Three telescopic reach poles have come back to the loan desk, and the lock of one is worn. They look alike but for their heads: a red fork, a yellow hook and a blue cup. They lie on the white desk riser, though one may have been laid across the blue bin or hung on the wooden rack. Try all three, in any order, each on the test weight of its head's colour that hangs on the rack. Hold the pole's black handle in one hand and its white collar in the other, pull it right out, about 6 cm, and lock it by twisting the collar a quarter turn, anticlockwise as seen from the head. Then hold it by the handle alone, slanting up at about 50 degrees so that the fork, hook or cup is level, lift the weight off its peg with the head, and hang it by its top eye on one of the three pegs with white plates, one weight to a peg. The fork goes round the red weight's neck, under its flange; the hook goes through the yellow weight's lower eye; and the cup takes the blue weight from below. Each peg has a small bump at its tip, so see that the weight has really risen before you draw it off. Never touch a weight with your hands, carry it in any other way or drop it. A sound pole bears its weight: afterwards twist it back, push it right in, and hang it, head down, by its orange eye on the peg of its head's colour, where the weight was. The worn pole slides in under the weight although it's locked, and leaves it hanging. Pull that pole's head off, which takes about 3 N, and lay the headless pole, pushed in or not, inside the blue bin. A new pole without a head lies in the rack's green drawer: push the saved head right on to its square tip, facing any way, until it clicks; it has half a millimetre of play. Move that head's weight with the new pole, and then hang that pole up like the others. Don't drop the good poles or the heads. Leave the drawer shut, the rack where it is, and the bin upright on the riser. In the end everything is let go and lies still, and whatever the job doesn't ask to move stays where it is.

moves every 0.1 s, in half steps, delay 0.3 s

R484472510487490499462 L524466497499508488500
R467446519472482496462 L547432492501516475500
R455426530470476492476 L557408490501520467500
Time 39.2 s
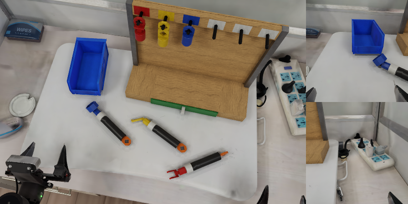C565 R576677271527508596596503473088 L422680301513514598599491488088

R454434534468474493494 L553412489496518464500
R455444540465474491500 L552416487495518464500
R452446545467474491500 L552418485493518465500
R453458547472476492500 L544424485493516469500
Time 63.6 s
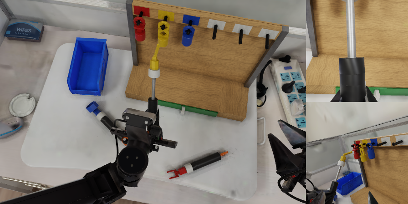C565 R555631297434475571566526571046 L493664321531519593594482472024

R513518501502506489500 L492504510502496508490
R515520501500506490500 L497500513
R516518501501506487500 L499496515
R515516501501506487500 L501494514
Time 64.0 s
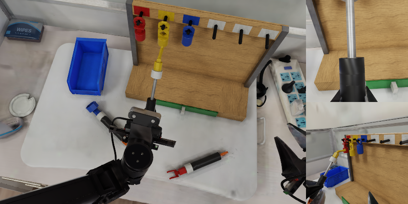C565 R560635297437480575574512566046 L491669323524525594597500475024

R513516501502506489500 L501494512
R513516501501504494500 L498500511
R510514500 L497502507
R506512501 L499500504
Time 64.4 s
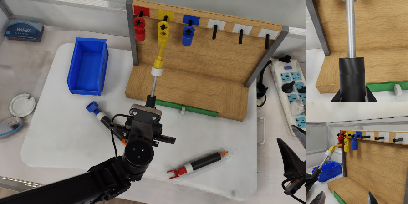C565 R563636297438483577577506563046 L491669325523525594597502476024

R502508502
R502508502
R502508502
R502508502
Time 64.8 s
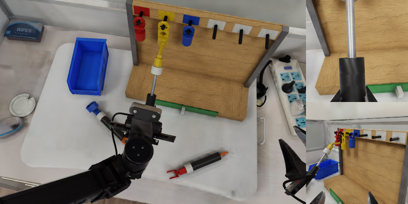C565 R564637297439484578579502562046 L491669326523525594597502476024

R500506502
hold
hold
hold
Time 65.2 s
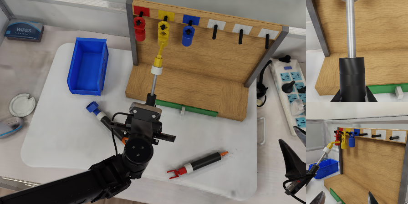C565 R564638297439484578579503562046 L491669326523524594597501476024

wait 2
L495500505
L496496511498498500490
L498496511
L502496510
L504498509
L506496509
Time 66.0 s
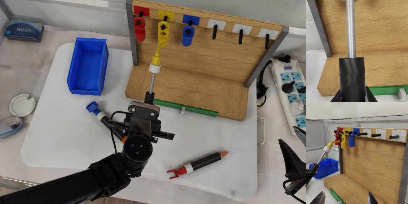C565 R564638297439484578578503562046 L490669328522524595597501477024

L507494505
L507496503
L506498501
L504500499
